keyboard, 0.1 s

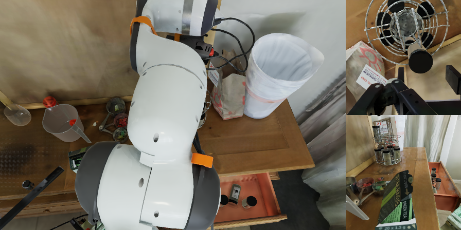R 62 605 540, 0 100 0, -95 0 33, 59. Camera 896, 0 87 49, 100 0 0

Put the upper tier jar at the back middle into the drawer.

-
